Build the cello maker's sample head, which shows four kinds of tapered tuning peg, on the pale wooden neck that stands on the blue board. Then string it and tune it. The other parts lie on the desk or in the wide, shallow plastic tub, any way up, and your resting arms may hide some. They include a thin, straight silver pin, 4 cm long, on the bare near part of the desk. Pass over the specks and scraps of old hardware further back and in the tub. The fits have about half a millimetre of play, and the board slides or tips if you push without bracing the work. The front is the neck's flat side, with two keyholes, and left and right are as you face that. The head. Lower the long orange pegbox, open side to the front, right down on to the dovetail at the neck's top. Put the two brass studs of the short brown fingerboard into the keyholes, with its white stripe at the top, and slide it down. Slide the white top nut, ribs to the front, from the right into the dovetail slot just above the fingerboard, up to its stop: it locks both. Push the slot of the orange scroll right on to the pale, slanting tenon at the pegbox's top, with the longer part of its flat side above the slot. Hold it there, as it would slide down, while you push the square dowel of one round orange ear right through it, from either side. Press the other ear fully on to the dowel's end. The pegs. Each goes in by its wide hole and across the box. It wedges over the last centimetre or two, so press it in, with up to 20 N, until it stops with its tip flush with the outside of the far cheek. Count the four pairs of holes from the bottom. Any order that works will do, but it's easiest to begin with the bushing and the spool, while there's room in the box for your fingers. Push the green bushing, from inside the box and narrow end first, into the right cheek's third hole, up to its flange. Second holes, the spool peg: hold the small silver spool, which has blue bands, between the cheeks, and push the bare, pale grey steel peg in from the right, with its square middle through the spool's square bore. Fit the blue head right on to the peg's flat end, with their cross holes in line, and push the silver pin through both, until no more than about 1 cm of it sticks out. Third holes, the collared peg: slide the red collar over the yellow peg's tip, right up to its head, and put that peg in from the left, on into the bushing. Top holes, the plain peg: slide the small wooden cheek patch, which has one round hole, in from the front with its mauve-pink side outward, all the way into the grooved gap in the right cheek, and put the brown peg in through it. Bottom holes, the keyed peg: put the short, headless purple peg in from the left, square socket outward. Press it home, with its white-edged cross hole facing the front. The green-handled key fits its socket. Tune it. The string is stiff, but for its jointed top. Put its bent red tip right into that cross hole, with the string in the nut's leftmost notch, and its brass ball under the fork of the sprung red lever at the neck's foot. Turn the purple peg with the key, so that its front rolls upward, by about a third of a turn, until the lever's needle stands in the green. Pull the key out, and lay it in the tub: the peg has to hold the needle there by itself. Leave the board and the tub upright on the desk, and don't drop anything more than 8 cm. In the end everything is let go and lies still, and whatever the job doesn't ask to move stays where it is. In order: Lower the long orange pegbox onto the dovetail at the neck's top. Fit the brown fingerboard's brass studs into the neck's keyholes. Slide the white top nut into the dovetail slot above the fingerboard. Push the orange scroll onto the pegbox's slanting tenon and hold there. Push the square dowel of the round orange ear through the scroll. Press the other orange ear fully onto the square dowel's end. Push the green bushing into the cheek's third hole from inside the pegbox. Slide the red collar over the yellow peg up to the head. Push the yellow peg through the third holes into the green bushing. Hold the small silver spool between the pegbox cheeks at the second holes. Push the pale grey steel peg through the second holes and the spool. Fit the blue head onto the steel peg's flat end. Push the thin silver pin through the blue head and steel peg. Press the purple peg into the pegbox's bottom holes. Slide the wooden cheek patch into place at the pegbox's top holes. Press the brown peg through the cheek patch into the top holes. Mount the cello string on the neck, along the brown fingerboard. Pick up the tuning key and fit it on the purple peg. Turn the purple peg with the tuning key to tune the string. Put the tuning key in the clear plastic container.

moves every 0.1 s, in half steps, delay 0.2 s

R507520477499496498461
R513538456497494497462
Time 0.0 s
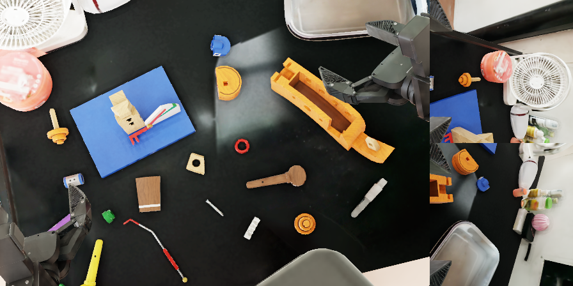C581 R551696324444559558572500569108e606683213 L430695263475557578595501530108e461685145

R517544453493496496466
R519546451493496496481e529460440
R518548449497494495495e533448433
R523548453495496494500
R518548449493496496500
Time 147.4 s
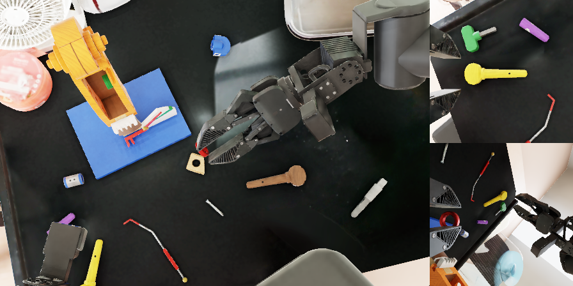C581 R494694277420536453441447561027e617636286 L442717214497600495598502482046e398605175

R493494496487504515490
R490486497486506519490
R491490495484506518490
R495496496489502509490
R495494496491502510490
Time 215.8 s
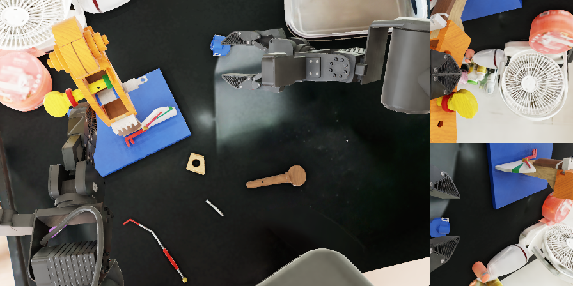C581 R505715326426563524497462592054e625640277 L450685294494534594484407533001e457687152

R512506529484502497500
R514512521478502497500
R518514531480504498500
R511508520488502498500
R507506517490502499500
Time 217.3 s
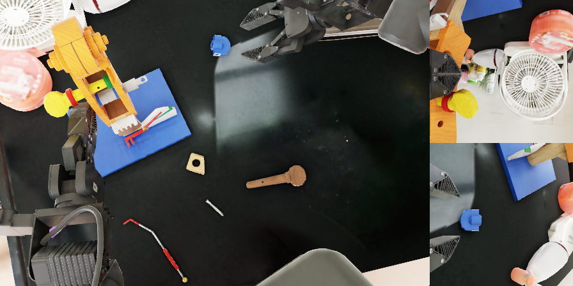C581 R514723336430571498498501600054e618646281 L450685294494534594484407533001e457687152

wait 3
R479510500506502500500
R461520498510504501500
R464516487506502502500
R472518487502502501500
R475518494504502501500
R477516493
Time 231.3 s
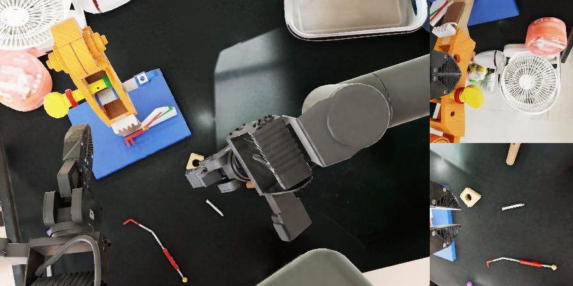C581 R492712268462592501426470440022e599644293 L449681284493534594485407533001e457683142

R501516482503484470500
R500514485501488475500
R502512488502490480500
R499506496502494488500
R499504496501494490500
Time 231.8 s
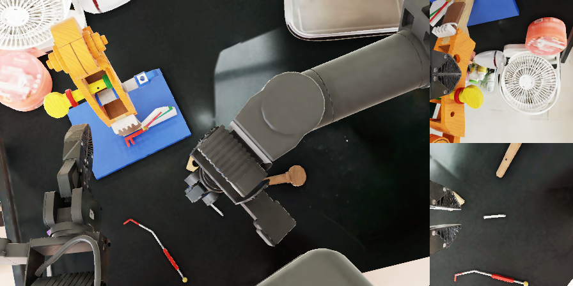C581 R494716264484599499428488431022e583645297 L449681284493534594485407533001e457683142

R503508497502494488500
R500508492502494486500
R502508492500494485500
R500508492500492487500
R501506498502496492500
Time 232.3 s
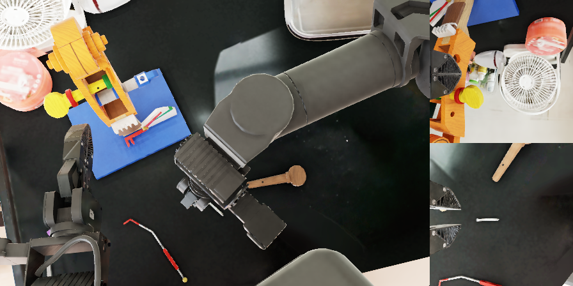C581 R495718261497600499432497427022e574645298 L449681284493534594485407533001e457683142

Re488488505
Re494486505
hold
hold
hold
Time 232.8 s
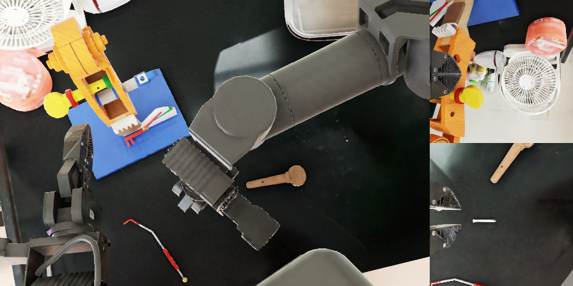C581 R495718261500600500433500426022e570644299 L449681284493534594485407533001e457683142

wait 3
R504522493
R510540486
R512536487
R509530490
R506530495498500499500
R506526495e500500500
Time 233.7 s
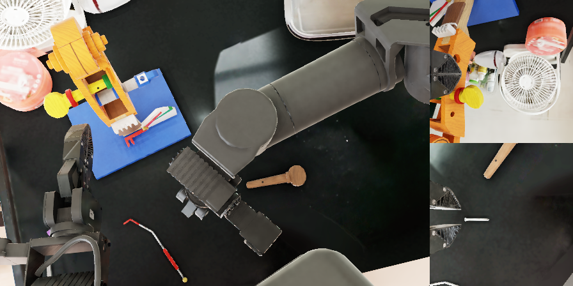C581 R496724259500600500434500425022e571646298 L449681284493534594485407533001e457683142

R504522499e498498501
R501518504
R500518506
R501512502
R502512501
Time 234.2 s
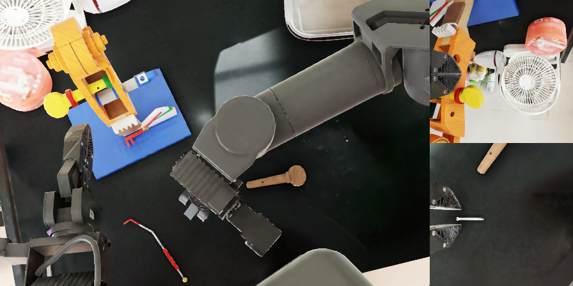C581 R496729258500600499433500425022e570647297 L449681284493534594485407533001e457683142

R502514501
R501516502
R502516501
R502512501
R502506501500500500477
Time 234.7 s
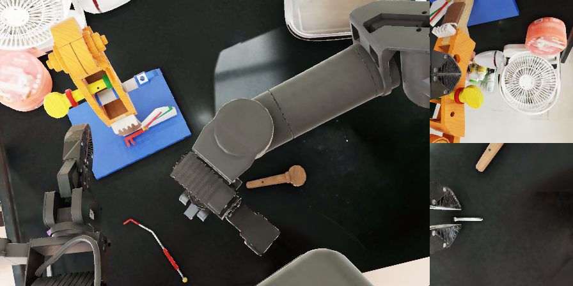C581 R496732259500600500433500425022e570648297 L449681284493534594485407533001e457683142

R501504502500500500477
R501502502500500500485
hold
R501502502
hold
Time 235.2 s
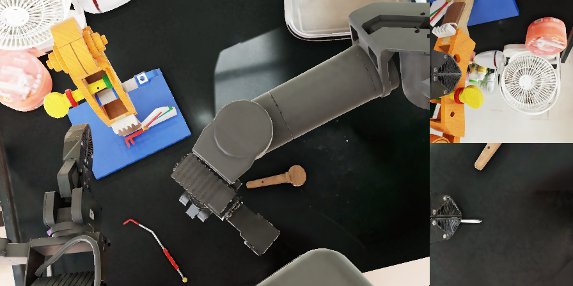C581 R496733258500600499434499425003e571648297 L449681284493534594485407533001e456682142

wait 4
R501480502501500502498 L529502494498514508500
R504458501503500505498 L558504487495526515500
R505450497505500512498 L572504482495530517500
R505454497507498517498 L575504481495532517500
R513462498509498526498 L575504481496532520500
R518466497509498532498 L573502480496532520500
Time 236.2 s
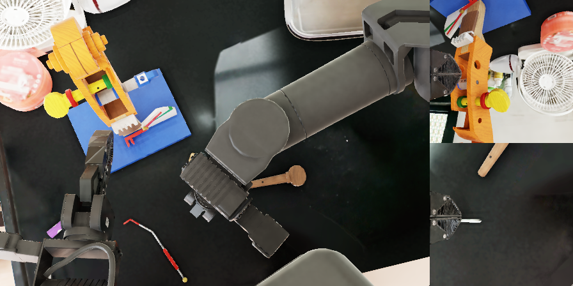C581 R498726259495600502433498425003e576647297 L460683282505537593500407537001e451680140

R527472494508500534498 L574502483497532518500
R525474493508500534498 L572500484497532518500
R527474494508498534498 L572500482497532518500
R528474496508498536498 L572498482497532518500e480506530
R530474499506498535498 L574498483497532518500e485512535
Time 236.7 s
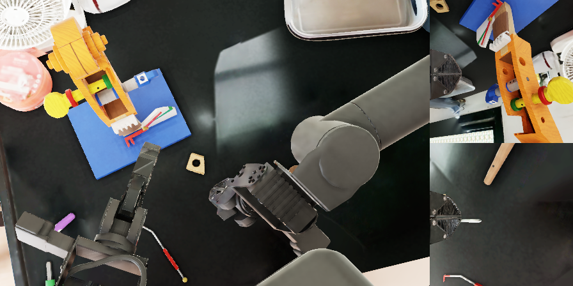C581 R501719261465593512437487424003e598644293 L478685277524544587527411538001e441677141

R530474499506498535498 L574496485499532518500
R526470504506498535498 L574496485499532518500
R528470504504498535498 L574498483497532518500
R526468510506498535498 L544496493499518510500
R526468512506498535498 L515494500501506502500
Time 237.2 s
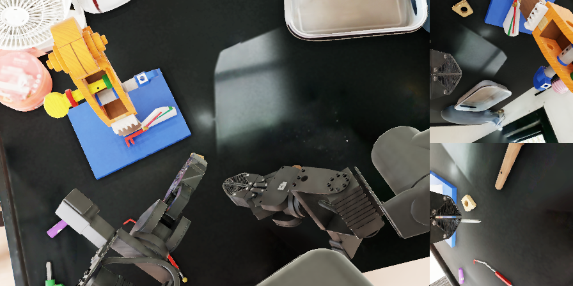C581 R506710263433572518448471420003e625634278 L498686271540554574553421530001e437679150

R523466515504498535498
R522468523504498535498
R518464529506498535498
R517462532507498533498
R510454536508498534498
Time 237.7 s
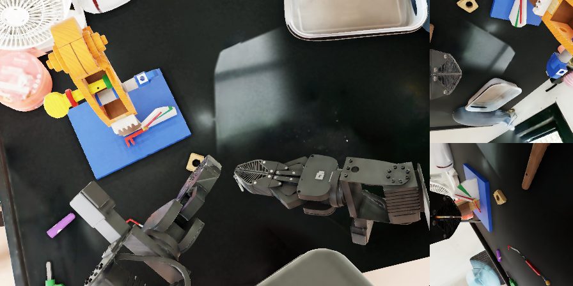C581 R510699269412543519463461416003e637624267 L500685271541554574555421528001e437680154

R506450542510498535498
R500448542512498535498 Le511506499
R493446544515498534498 Le511506497
R492466527511500520498
R484464526512500516498
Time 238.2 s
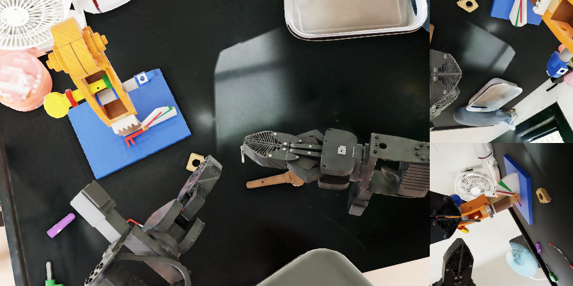C581 R511687278403515520476460412003e637624266 L500685271541554573555421528001e437680154

R474448536516498522497
R477452533517498520497
R472456531520498517497
R460450534524498516498
R463454533521500515497
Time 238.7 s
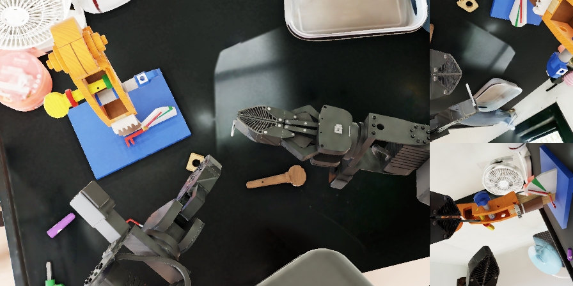C581 R507677286402496519483470406003e633630271 L500685271541554573555421528001e437681154

R456458528522498511498
R446460527527498508498
R451460525525498508498e479524514
R446468519524496503498e479524514
R438476519528498498498
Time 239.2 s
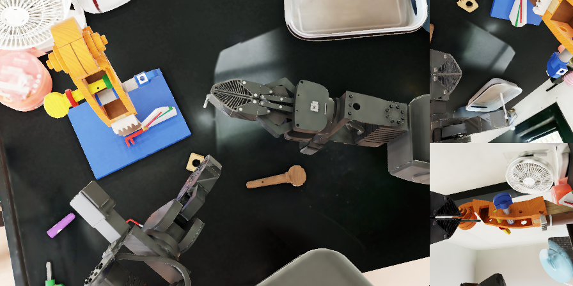C581 R497668293402485516486488402003e628635276 L500685271541554573555421528001e438681154

R445474517523498499497 Le511506499
R450478514521496500497 Le513506498
R451488510520496498497
R454488507517498499497
R467488505513498500497
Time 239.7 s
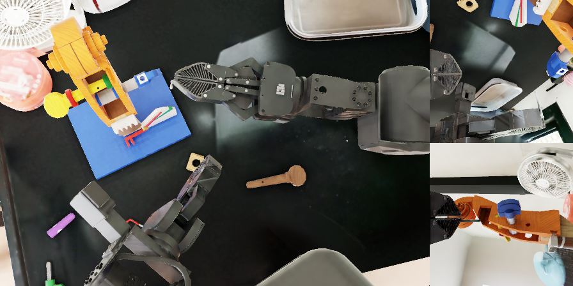C581 R485665297402485510488508401003e622639280 L500685271541554573555421528001e439681154

R474494504509498499497
R476498503509498499497
R479498502506498500497
R482498503504498501497
R485498502504498501497
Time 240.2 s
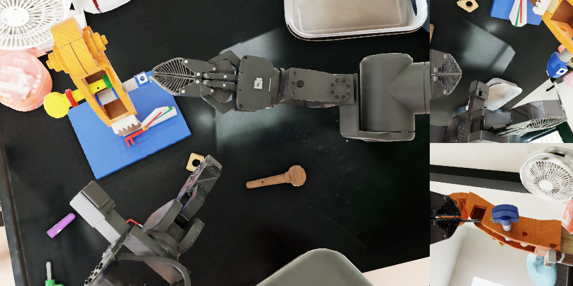C581 R478665298401487508490518402003e617641284 L500685271541554573555421528001e439681154

R485498500504498499497
R484498499504498499497
R485496500504498501497
R490494499
R494492498
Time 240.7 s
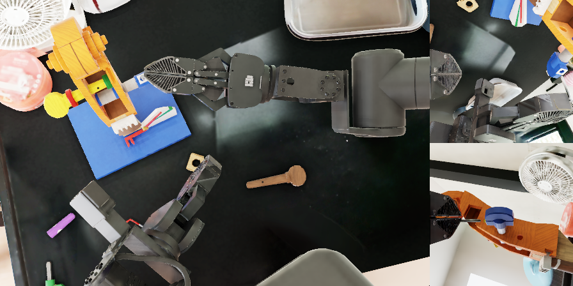C581 R475667299401487506491522403003e615642285 L500685271541554573555421528001e439682154

R497492497
R497494497
R497494497
R497494497
R496494499
R498496499
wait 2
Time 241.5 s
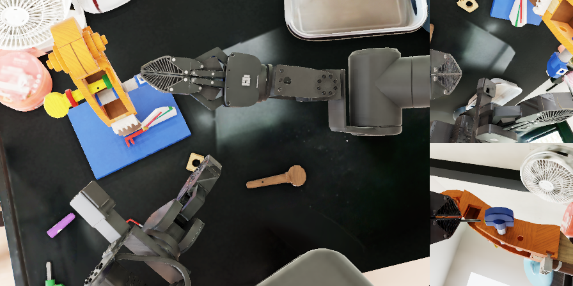C581 R474666299401487506492522403003e614643285 L500685271541554573555421528001e439682154

hold
R502504501501502498497
R501508502502502494497
R502506501
hold
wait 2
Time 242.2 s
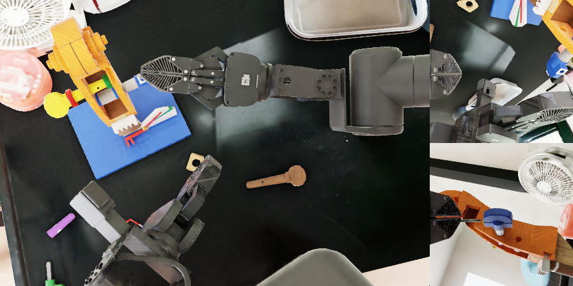C581 R474667300401489506491523403003e615642285 L500685271541554573555421528001e439682154

hold
R502504501
R502506501
R501506502498500501497
R501508502
R502506501
R500504500
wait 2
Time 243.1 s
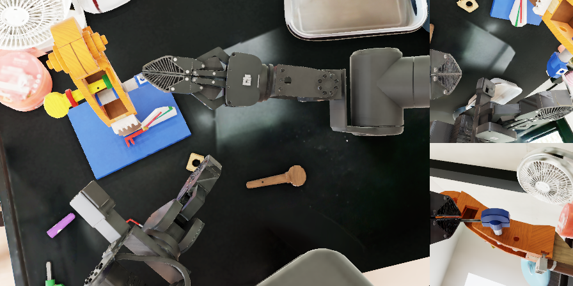C581 R474668300401489506491522403003e614643285 L500685271541554573555421528001e439682154

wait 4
R500502500
R498504499
R498506499
R500506500
R501504502
R501504502
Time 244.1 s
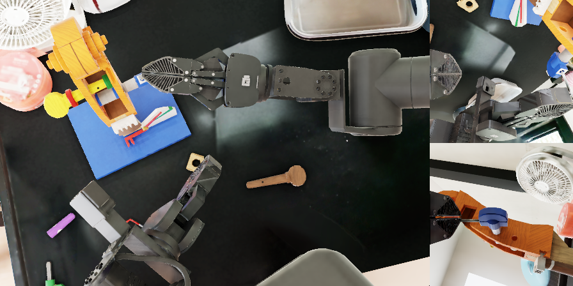C581 R474669300401488506491522403003e614643285 L500685271541554573555421528001e439682154

R499504502
R498504501
R498506499
R500506500
R500506500
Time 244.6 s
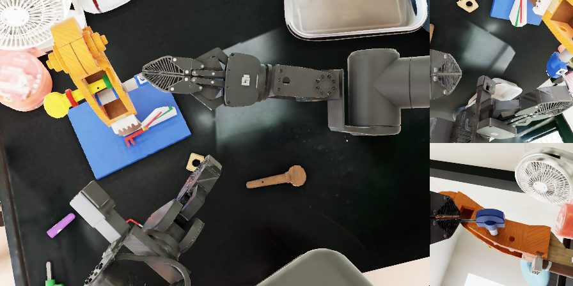C581 R474670300401488506491522403003e614644285 L500685271541554573555421528001e439682154

R499506502
R500504500
hold
hold
hold
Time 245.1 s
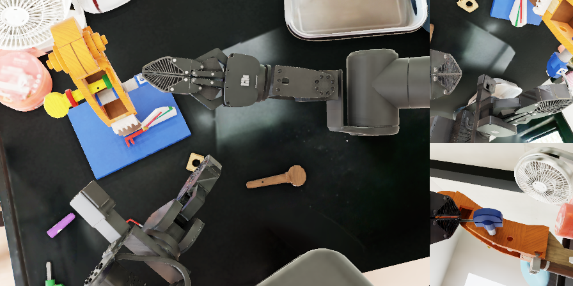C581 R474670300401488506491522403003e613644286 L500685271541554573555421528001e439682154

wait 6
R499504502
R499510504
R499512504
R499512502
R499514502
R499514502
R499514504498500499498
R499514504
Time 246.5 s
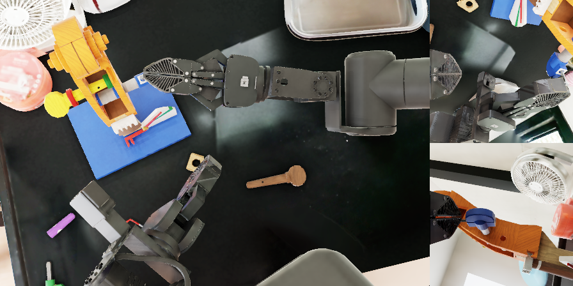C581 R474674301401488507491522403003e612646286 L500685271541554573555421528001e439682154

R499508502
hold
hold
hold
R500502500501500498514
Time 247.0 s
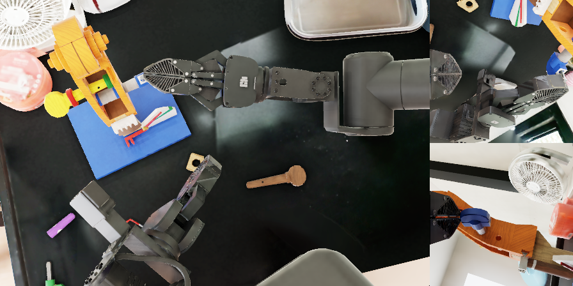C581 R474675301401488507491522403003e611647286 L500685271541554573555421528001e439682154

R500502500501500498510
R500502500500500500508
R500496500
hold
hold
hold
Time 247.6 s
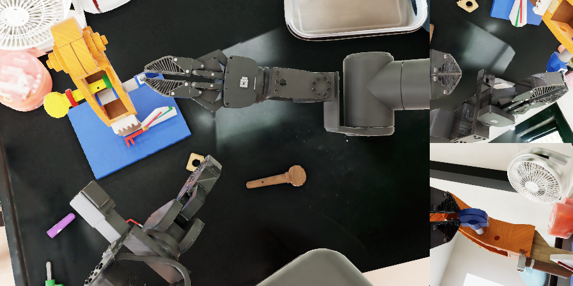C581 R474675302401489507491522403012e611646286 L500685271541554573555421528001e439682154

R498492499
R499484498
R494474498499500504500
R491470503500498508500
R493484504500498506488
R496500505499500502488
R498510506500502500493
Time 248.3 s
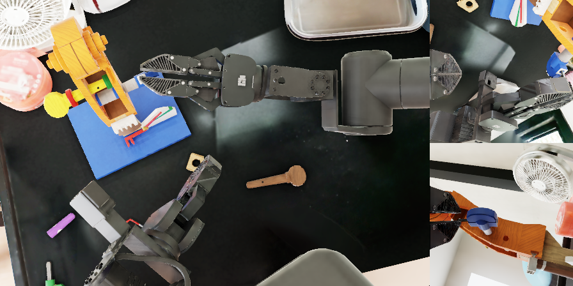C581 R472671301401486506492521403009e611646286 L500685271541554573555421528001e439682154

R498516506
R498514506
R500518506
R500524506
R500528508
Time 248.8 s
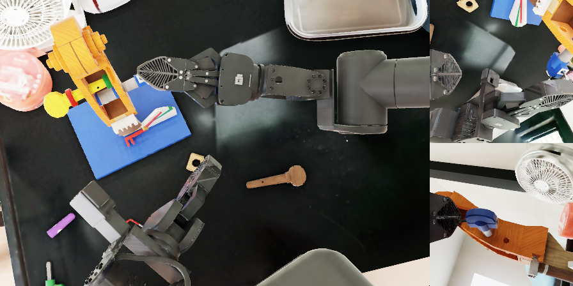C581 R472671301401484505491521403000e610648286 L500685271541554573555421528001e439682154

R503520505
R505512504498502493500
R503514503498500493500
R503514503
R503514505
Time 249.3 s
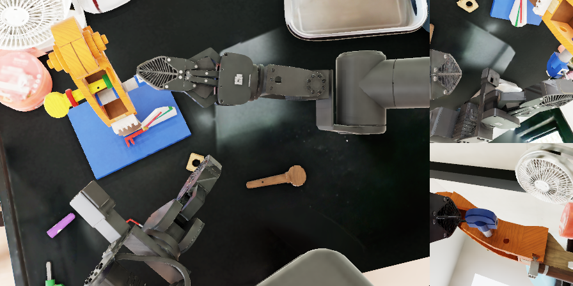C581 R471671301401484505491521403000e609648286 L500685271541554573555421528001e439682154

R503512505
R503512505
R503514505
R503512505
R501512504
R501512504
R501512504
R501512502
R501512502
R501512502
R501506504497502495500
R501502504494502494500
R501498504492500493500
R501496504492500493500
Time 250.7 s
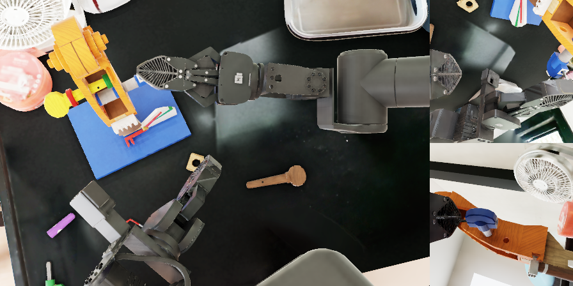C581 R471671302401486506492519402000e610647286 L500685271541554573555421528001e439682154

R501496504
R501496502
R499488498
R499488496
R499488496
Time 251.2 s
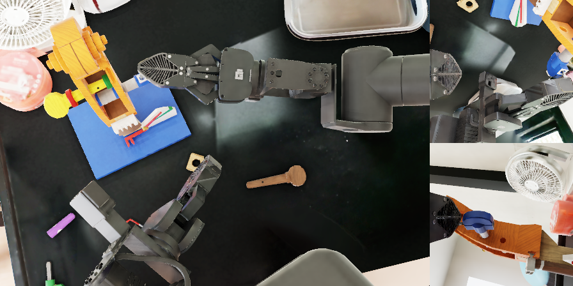C581 R472673303401491507492515402000e611645286 L500685271541554573555421528001e439682154

R499490498
R498492499
R498494499
R500496500
hold
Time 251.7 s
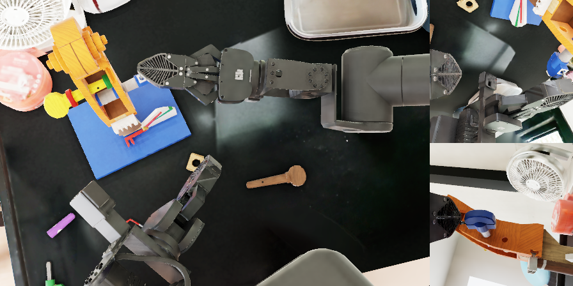C581 R472672303401490506492515402000e611645286 L500685271541554573555421528001e439682154

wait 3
R498502499
R496506499502500501500
R496508499
R499512502
R501514502
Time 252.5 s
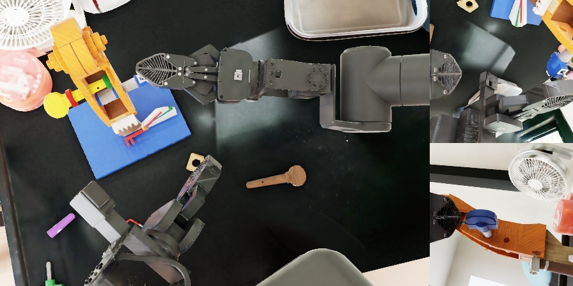C581 R471672302401489506492516402000e611646286 L500685271541554573555421528001e439682154

R501514502
R499514502
R500514500
R500514500
R500514500
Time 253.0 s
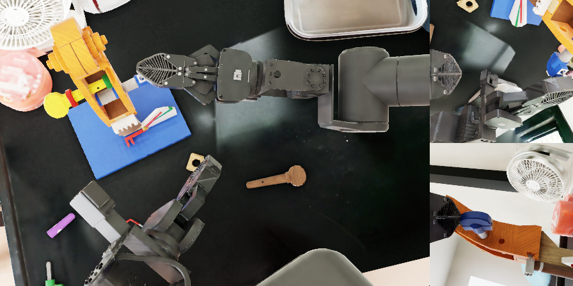C581 R471673303401489506492516402000e610646286 L500685271541554573555421528001e439682154

R500510500
R500508500
R501500498
R499494496
R501488496
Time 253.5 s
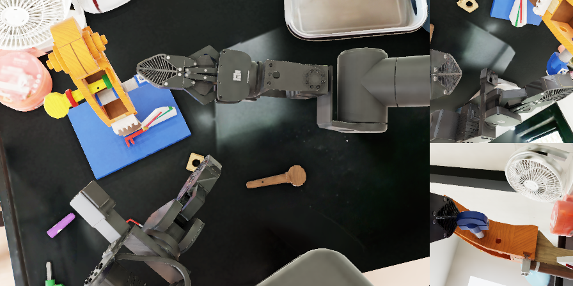C581 R471674303401489506492516402000e610647286 L500685271541554573555421528001e439682154

R502486499
R502492501
R499496502
hold
hold
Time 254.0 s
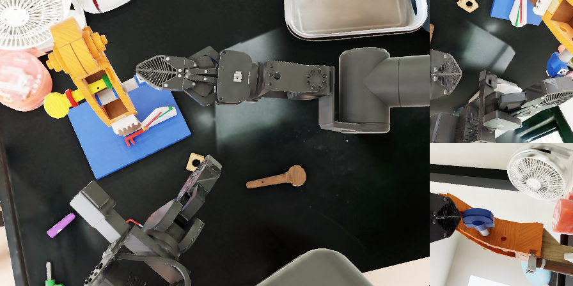C581 R471672302401489506492516402000e611646286 L500685271541554573555421528001e438680153

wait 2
R516498501 L476512490506508506530
R532500499 L450522478512516514530
R534502498 L438530477509514517523
R533504493 L438530477510516516508
R536502492 L436530476512518516500
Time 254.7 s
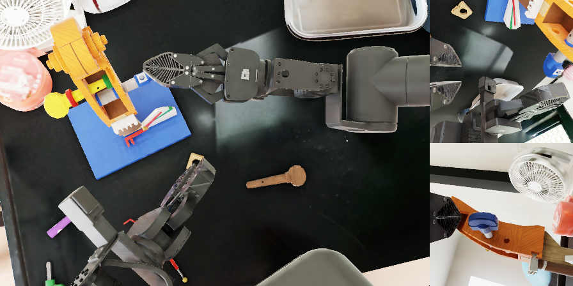C581 R475672303401489507492516402000e613644285 L495687269544552574560423519026e432674148

R533504493 L436532478509514517500
R518504495 L441530476509516517500
R507502496 L437532474511518518500
R501502496 L440530477508514515500e485454474
R501502496 L441530476508514515500
